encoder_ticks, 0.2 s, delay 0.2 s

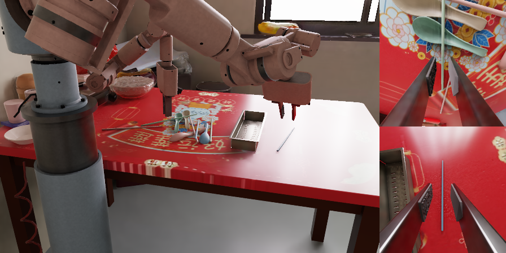R joints -31 94 66 -40 25 66 -14, 704 -104 95, 46 26 -85, 52 -85 2, 30. L joints -115 -101 129 -102 -10 128 -35, 409 234 49, 0 1 -100, -19 -98 -1, 20. Camera -105 -867 493, 45 81 -38, 87 -49 0
1692,3119,2795,1588,2334,2794,1890,30,738,903,3521,891,1937,3504,1649,20

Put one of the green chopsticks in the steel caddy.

1690,3119,2794,1589,2334,2794,1890,30,744,910,3533,910,1945,3477,1652,18
